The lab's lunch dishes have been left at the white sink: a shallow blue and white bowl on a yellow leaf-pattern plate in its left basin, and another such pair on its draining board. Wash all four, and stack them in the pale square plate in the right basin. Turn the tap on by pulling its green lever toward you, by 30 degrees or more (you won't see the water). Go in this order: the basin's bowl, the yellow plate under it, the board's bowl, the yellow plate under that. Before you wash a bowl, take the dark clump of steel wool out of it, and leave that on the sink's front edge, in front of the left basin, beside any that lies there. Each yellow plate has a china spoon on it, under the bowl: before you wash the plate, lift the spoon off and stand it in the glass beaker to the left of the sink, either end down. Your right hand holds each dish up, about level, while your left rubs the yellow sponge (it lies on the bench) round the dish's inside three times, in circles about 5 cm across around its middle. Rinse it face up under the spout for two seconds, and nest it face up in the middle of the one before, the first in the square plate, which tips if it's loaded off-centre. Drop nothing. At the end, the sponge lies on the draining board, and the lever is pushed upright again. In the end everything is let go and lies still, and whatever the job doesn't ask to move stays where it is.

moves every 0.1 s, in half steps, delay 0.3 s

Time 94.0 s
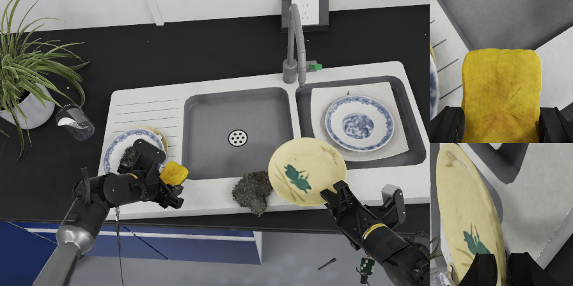C559 R526680318460554574526584452005 L442674331528586542580503440045

R390486542510480501496 L669482536503578488500
R413488536508486501496 L661482532505572487500
R446496524508490499496 L621476519504554485500
R466502518506494499496 L587470504503538488500
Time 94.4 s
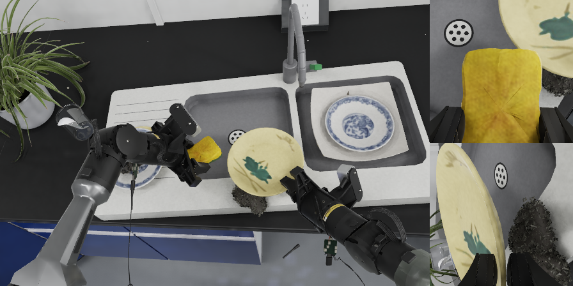C559 R506675324449552569531586459005 L464665341545585526548501412045

R478504517506496499496 L549468492501522488500
R480504516506496499496 L527464485501512490500
R480502516506496501496 L516464482501506490500
R480502516506496501496 L512462483501506490500
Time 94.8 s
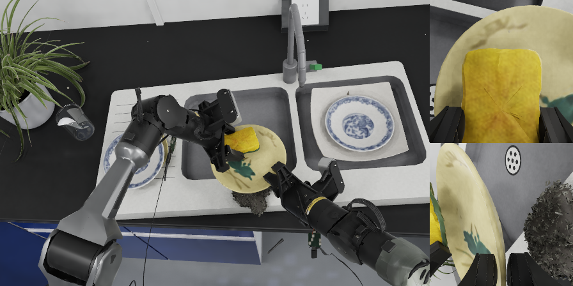C559 R499674326447551567533586460005 L482667347553584513522501402045

R479502514506496501496 L512464481501506490500
R482500516508498501496 L512462481501504490500
R482500516508498501496 L512464483501504490500
R482500516508496501496 L512464483499504492500
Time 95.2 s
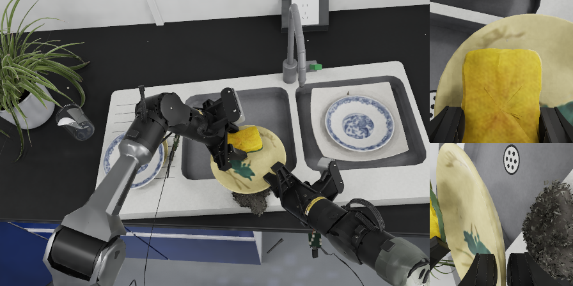C559 R499675326446552567533586460005 L483667348553584512520501402045

R480500516506496501496 L512464483501504492500
R479500514506496501496 L512464481501504490500
R482500516508496501496 L510466481499504492500
R482500516508498501496 L510466481499504492500
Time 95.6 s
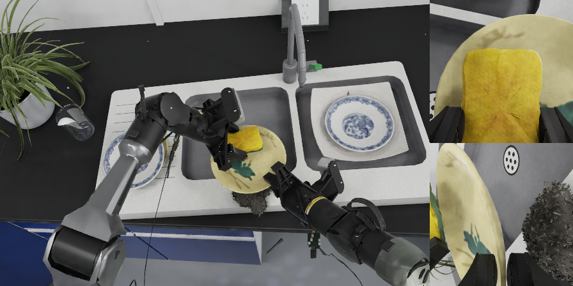C559 R499675326447552567533586460005 L484667348554584512520501402045

R482500516506498501496 L510464481499504490500
R482502516508496501496 L510464483501504492500
R482500516506496501496 L510464483501504492500
R480500516506496501496 L510464483501504490500
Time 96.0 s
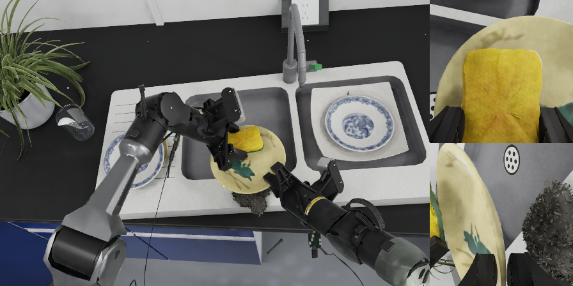C559 R499675326447552567533586460005 L484667348554584512519501402045

R482502516506498501496 L510464483501504492500
R482500516508498501496 L510466483501504492500
R482502516508498501496 L510464483501504490500
R482500516508496501496 L510464483501504492500
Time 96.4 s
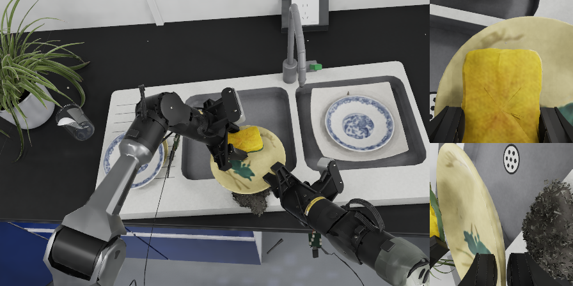C559 R499675326446552567533585460005 L484667348554584512519501402045

R482500516508496501496 L510466483501504492500
R479502514506496501496 L510464483499502490500
R482500516506498501496 L510464483501504490500
R482500516506498501496 L510464483501504492500
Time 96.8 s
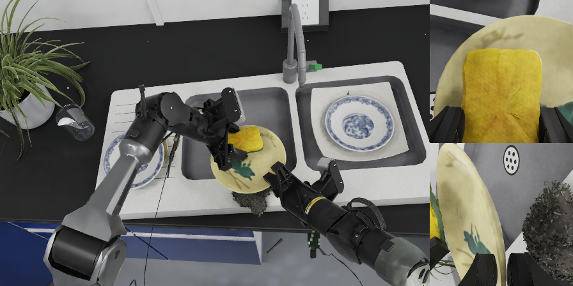C559 R499675326447552567533585460005 L484667348554584512519501402045

R482502516508496501496 L510464483501504492500
R482500516508496501496 L510464483499504490500
R480500516508498501496 L510464483501504490500
R482500516506498501496 L510466483501504492500
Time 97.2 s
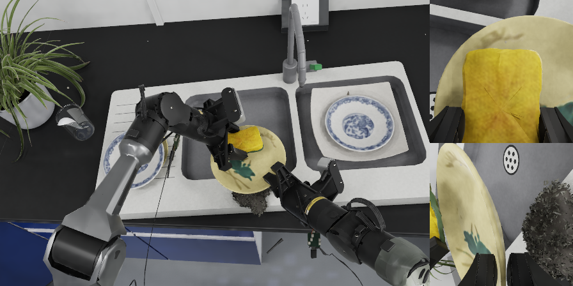C559 R499675326447552567533585460005 L484667348554584512519501402045

R482500516508496501496 L510466483501504492500
R482500516506496501496 L510464483501502490500
R480500516508496501496 L510464483501504490500
R482500516508498501496 L510466483501504492500
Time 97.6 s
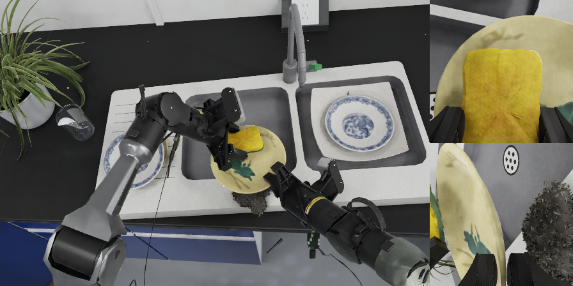C559 R499675326447552567533585460005 L484667348554584512519501402045

R482500516508498501496 L510466483501504492500
R482500516506498503496 L510464483499502490500
R482500516506496503496 L510464483501502490500
R480500516508496501496 L510466483501504492500
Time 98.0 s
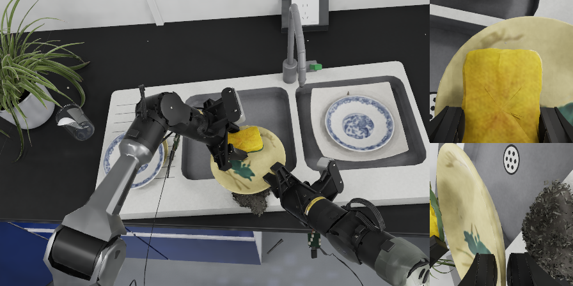C559 R499675326447552567534585460005 L484667348554584512519501402045

R482500516508496501496 L510466483501504492500
R482500516508498501496 L510464483501504492500
R482500516508498501496 L510464483501504490500
R482500516508498501496 L510464483501504490500
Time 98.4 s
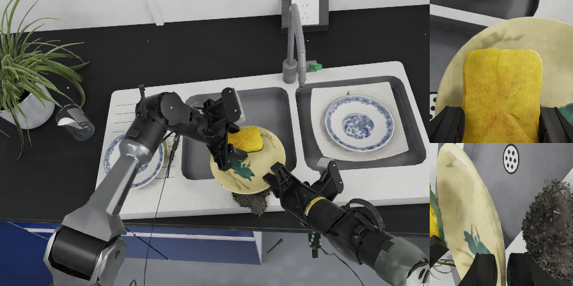C559 R499675326446552567533585460005 L484667348554584512519501402045

R482500516508498501496 L510466483501504492500
R482500516508496501496 L510466483499502492500
R482500516508496501496 L510466483499502490500
R482500516506496503496 L510466483501504490500
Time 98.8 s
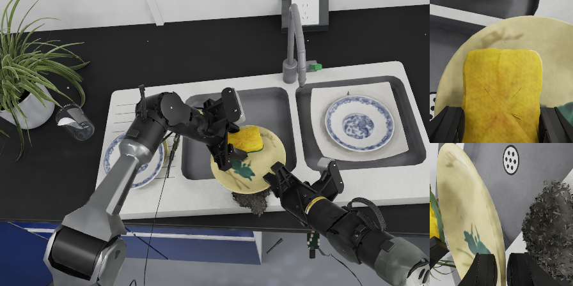C559 R499675326447552567533585460005 L484667348554584512519501402045

R482500516508496501496 L510464483501504492500
R482500516506498501496 L510464483501504492500
R482500518508498501496 L510466483499502490500
R482500516508498501496 L510466483501504492500
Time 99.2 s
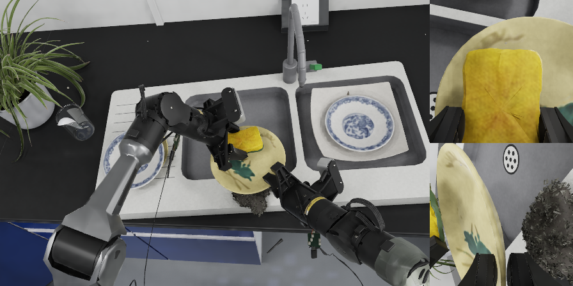C559 R499675326446552567533585460005 L484667348554584512519501402045

R482500516508498501496 L510466483501504492500
R482500516508496501496 L510464483501504492500
R482500516508496501496 L510464483501504492500
R480500516506496503496 L510464483501504492500
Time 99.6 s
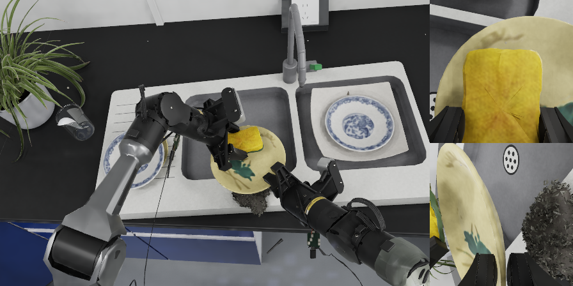C559 R499675326447552567533585460005 L484667348554584512519501402045

R482500516506498501496 L510464483501504490500
R482500516506498503496 L510466483501504490500
R482500516508498501496 L508468485501502492500
R482500516508498501496 L506468485501502494500
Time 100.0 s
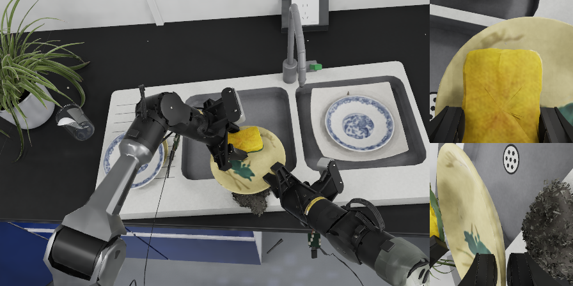C559 R499675326447552567534585460005 L484667348554584512519501402045

R482500516508496501496 L506470485501502494500
R482500516508496501496 L506470485501502494500
R482500516508496501496 L506470485501502494500
R482500516508498501496 L506470485501502494500
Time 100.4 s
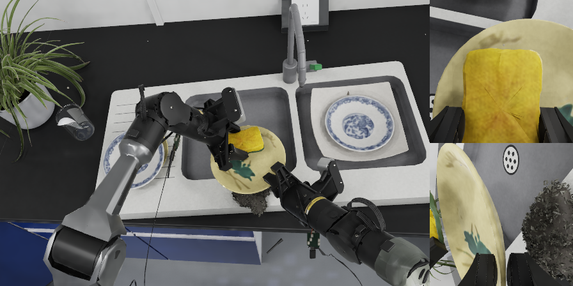C559 R499675326447552567533585460005 L484667347554583511519501402045

R482500516506498503496 L506468485501502494500
R482500516508498501496 L506470485501502494500
R482500516506498503496 L505474487501502494500
R482500516508496501496 L505478489501502494500
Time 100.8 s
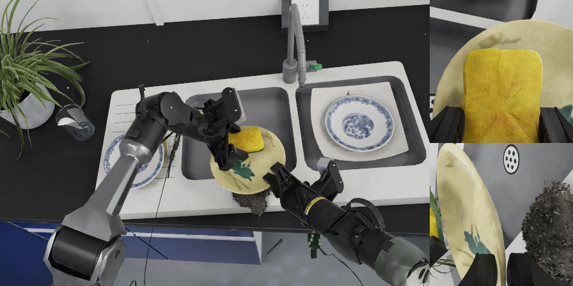C559 R499675326447552567534585460005 L484666347554583511519501402045

R482500516508496501496 L505478491499502494500
R482500516508496501496 L505480491
R482500516508498501496 L505480491
R482500516508498501496 L505482493
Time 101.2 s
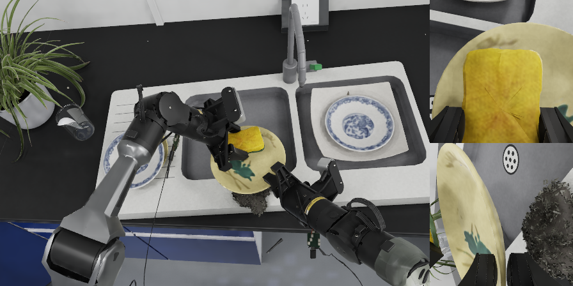C559 R499675326447552567533585460005 L484665347555583511519501402045

R482500516508498501496 L503482494
R482500516506498503496 L503482494
R482500516508496501496 L503482494
R482500516508496501496 L503484494
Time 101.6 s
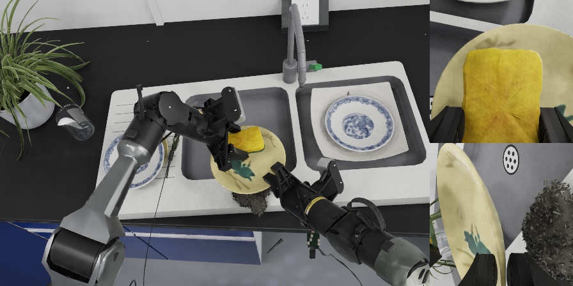C559 R499675326447552567533585460005 L484665346555583511518501402045

R482500516508496501496 L503484494
R482500516508498501496 L503484494
R482500516506498503496 L503484494
R482500516508496501496 L503484494
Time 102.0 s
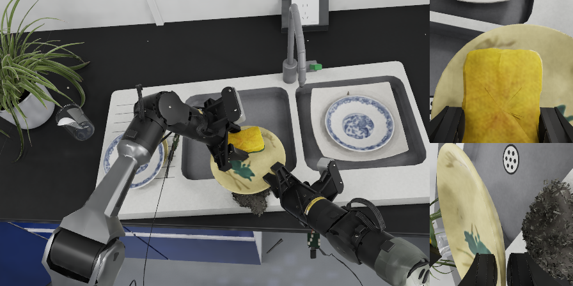C559 R499675326447552567533585460005 L484665346555583511518501402045

R482500516508496501496 L503484494
R482500516508496501496 L502488496
R482500518508498501496 L500492498
R482500518506498503496 L500494500
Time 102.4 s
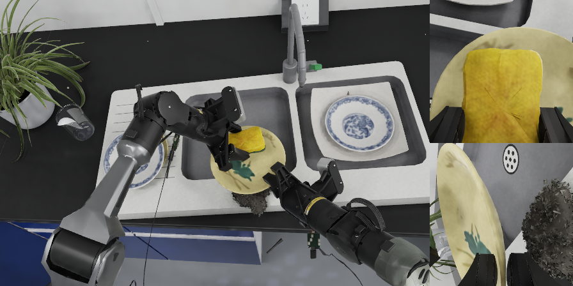C559 R499675326447552567533585460005 L485664346556582510518500402045

R482500518508498501496 L500494500
R482500516506498501496 L500494500
R482500516508496501496 L500496500
R482500516508496501496 L500496500
